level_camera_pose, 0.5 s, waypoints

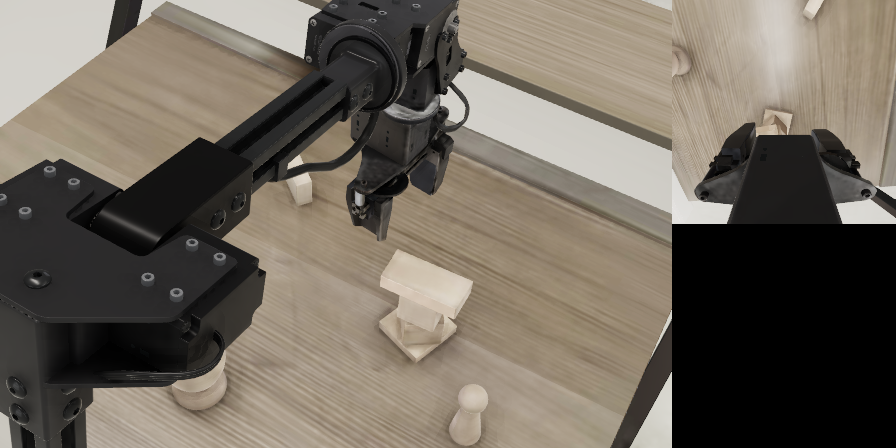R 46 477 403, -1 100 -1, 63 2 78, 51. Camera 601, 0 78 62, 100 0 0
R511619351499600499563502578051

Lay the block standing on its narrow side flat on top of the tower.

R488637390498600500594502534052
